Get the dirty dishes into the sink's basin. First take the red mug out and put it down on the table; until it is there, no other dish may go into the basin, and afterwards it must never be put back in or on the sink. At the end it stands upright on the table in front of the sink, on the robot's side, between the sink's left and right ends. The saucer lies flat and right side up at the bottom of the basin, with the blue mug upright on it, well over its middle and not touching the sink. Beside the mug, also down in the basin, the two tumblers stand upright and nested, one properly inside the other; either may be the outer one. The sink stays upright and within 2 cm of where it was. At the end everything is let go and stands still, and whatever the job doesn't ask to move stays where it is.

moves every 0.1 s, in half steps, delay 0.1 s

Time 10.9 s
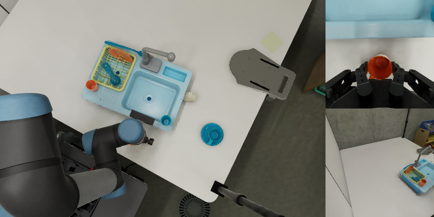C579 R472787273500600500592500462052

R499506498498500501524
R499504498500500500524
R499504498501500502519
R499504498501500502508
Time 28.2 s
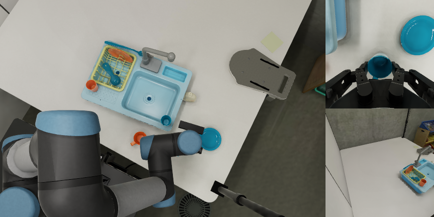C579 R518788264500600500596500471052

R497506499501500502524
R497506499498500501519
R497506499498500501508
R497504499
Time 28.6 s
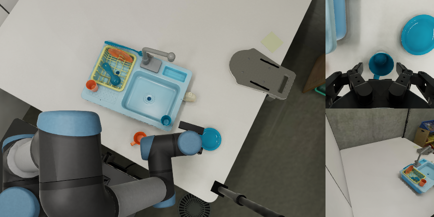C579 R518788264500600500596500471076

hold
hold
R503492501
R504482502499498503500
R522472510497484511500
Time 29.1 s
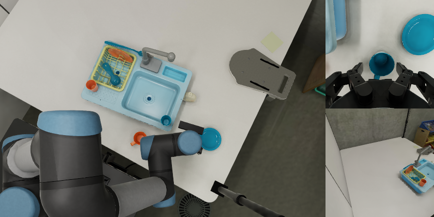C579 R518788264499600499596501471076

R536466518494470517500
R565468532490448531460
R579474540487434540460
R597484547484420549460
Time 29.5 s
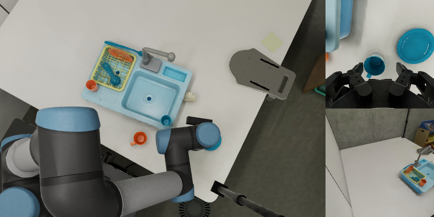C579 R525783267485599493599514493068

R600488548483418550460
R603494549484416551467
R603494549484416551479
R591496544485424546492
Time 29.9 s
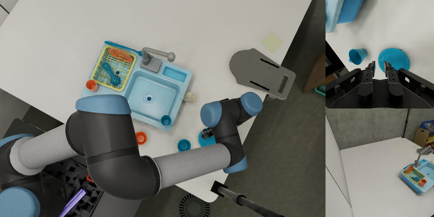C579 R544781276464588470580546538018

R581496539487434540500
R555496526490456527500
R537498520492470518500
R515500510497486506500
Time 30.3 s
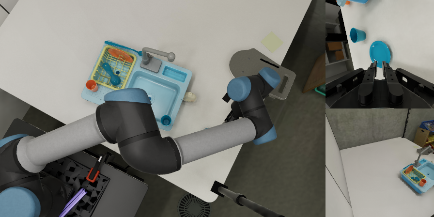C579 R557780282460576448548565558014

R507502505499494503500
hold
hold
hold
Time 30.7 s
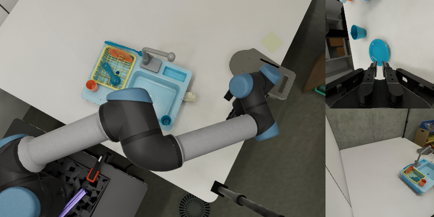C579 R559780283461574446544567560014

hold
R497508502
R494520501
R489538502
R484550500
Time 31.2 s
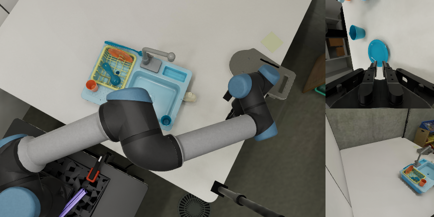C579 R558782283461575446545567560014

R482550501
R484542500
R488530500
R489524497
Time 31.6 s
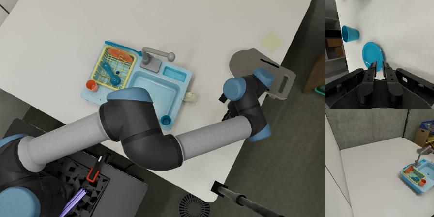C579 R556789283461575446545566560014

R491516496
R490512494
R491508493
R493504492
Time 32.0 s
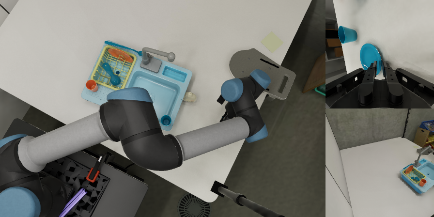C579 R554792282461575446544567560014

R496500493
R496500493
R496500493
R496500493
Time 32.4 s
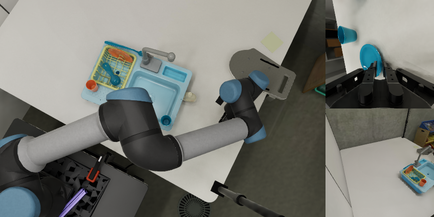C579 R554793282461575446545566560014

R498502492499500503486
R499502494499500503486
R499500494498500501487
R498498497500500500494
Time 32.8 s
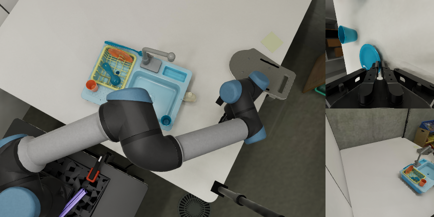C579 R554793281461574446544567560006

R498490497500500500494
R500482500500500500494
R500474500
R501470502
